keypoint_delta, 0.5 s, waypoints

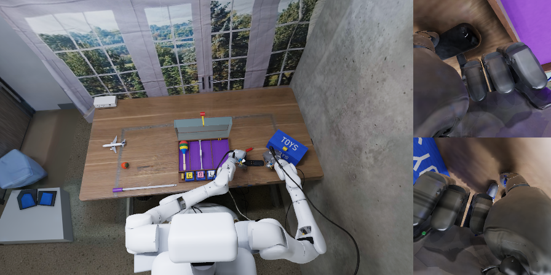R 377 1346 603, 18 98 0, -3 0 -100, 10, tips -39 -157 237, -38 -172 237, -15 -141 140, 8 -146 132, 23 -149 128. L 240 1340 604, 24 97 0, 0 0 100, 36, tips -63 138 232, -64 184 233, -27 144 136, -6 144 133, 13 147 129. Camera 1353, 0 86 51, 100 0 0

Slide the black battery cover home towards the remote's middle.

R477499500501499506501499497 L500500500500500464500500537t500500500i500500500r500500500
